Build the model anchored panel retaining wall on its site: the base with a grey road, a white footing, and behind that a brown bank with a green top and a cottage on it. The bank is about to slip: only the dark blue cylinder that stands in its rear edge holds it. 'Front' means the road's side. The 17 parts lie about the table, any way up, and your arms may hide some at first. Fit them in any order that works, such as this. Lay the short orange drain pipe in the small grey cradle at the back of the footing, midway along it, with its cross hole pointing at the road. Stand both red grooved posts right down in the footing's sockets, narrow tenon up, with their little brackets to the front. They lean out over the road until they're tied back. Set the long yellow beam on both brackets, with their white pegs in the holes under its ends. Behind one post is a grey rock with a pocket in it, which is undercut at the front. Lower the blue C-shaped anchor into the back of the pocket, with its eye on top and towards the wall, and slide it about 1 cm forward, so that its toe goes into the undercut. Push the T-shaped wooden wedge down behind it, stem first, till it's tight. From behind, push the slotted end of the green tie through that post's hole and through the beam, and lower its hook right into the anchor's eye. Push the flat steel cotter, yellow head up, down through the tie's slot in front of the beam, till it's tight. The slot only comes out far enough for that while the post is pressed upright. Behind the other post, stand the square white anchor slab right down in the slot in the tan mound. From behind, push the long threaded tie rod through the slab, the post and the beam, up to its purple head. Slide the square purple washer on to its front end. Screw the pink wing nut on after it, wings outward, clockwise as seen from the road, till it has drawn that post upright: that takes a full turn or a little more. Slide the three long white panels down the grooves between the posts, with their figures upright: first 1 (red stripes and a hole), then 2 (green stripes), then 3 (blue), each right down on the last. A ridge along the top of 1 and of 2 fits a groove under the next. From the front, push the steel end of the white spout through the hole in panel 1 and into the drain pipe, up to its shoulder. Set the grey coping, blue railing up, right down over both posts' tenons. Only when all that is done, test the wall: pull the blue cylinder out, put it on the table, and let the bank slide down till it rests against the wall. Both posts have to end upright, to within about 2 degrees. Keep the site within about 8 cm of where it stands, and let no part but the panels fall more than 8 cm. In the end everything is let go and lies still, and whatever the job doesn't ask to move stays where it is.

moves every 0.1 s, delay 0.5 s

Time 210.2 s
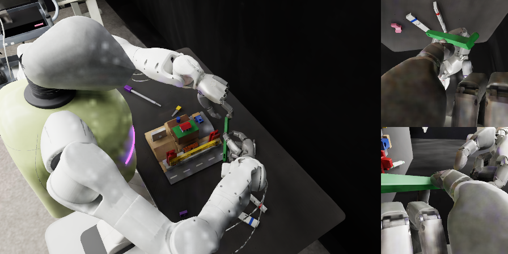C553 R535707400439515578433438459009e495668291 L532693409540588475586454478022e423669472

L503507498
L503506498
L502505498
L501503499
L502504499
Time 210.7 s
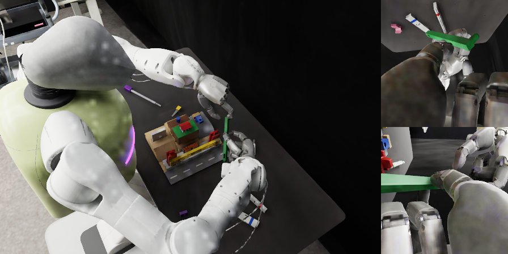C553 R535707400439515578433438459009e495668291 L532694409540588475586454478026e424669471

L502504499
L502504498
L502503499
L501503499
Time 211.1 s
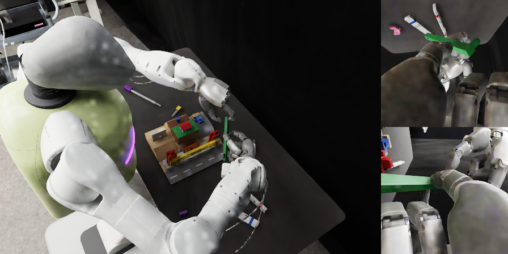C553 R535707400439515578433438459009e495668291 L533696408540588475586454479028e425670470

L501503499
L501503499
L501503499499501500492
L501503498499501500492e502496501
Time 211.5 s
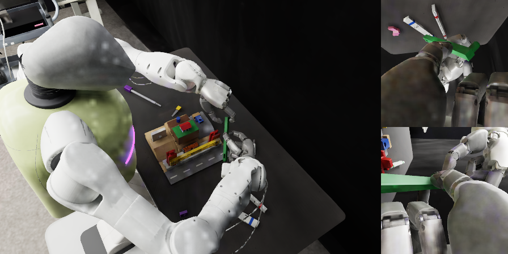C553 R535707400439515578433438459009e495668291 L534698408540588475586454479028e425671469

L501503498e502495501
L502501500
L502502500
L502503499
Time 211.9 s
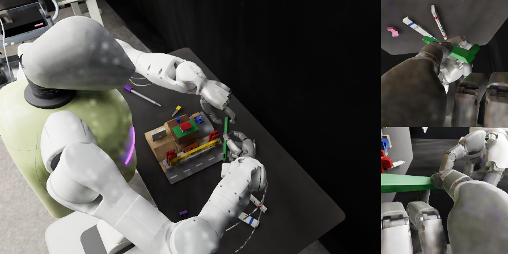C553 R535707400439515578433438459009e495668291 L535699407540588475586454479027e426671469

L501503499
hold
L500500500500500499479
L500500500500500499479
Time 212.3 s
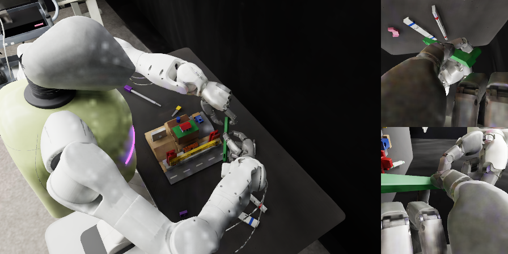C553 R535707400439515578433438459009e495668291 L535700407540588474586454478022e426670469

L500500500500500500492
L501500500500500500492
L500500500500500500492
hold
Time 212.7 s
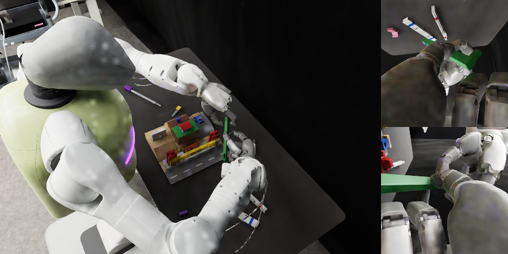C553 R535707400439515578433438459009e495668291 L536701406540588474586454478016e426670469

hold
hold
hold
R500500500500500500514
R500500500500500500508
R500500500500500500505
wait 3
R499501498500500500514
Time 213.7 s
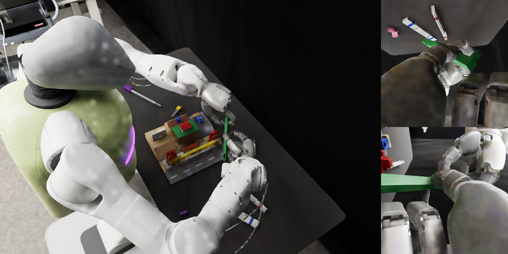C553 R535707400439515578433438459012e495668291 L536701406541588474586454478011e426670469

R499502497500500500514
R503501493500500500508
R507499490
R509498490
R505498495
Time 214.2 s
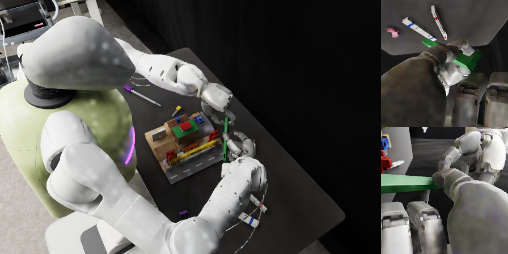C553 R535707399439515578433438459016e495668291 L536701406541588474586454478011e426670469

R504498495
R506498493
R507498493
R505498494
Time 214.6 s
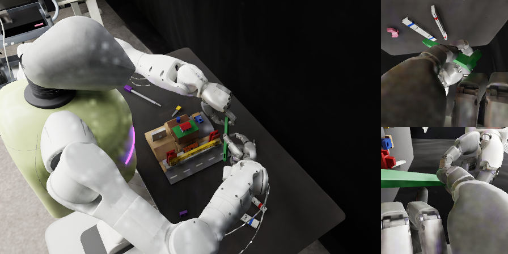C553 R536707396439515578433438459026e495668290 L536701406541588474586454478011e426670469

R504498495
R506486493
R508473490
R506481494
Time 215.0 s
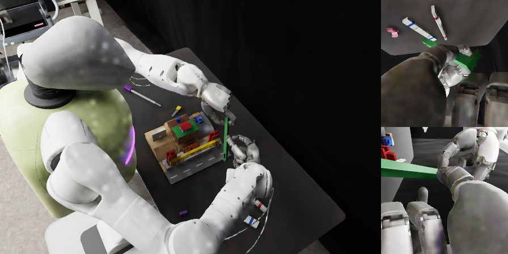C553 R539706394439515578433438459026e495667290 L536701406541588474586454478011e426670469

R502495498
hold
hold
L500502508497497501492e496502502
